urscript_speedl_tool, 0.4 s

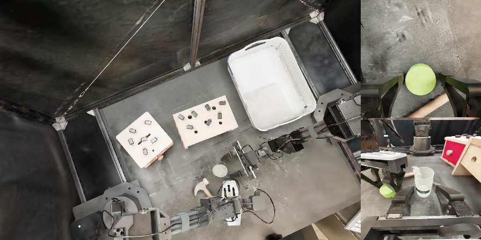R 160 1021 -21, -88 25 -40, -41 0 91, 46. L 197 1043 -129, 25 97 0, 9 -2 -100, 59. Camera 1058, 0 99 17, 100 0 0

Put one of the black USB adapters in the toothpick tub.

speedl(in_tool([0.000, 0.000, 0.000, 0.00, 0.00, 0.00]), a=5) # right
rq_move(252) # right
speedl(in_tool([0.045, -0.018, -0.185, 0.01, -0.01, -0.08]), a=5) # left
rq_move(0) # left
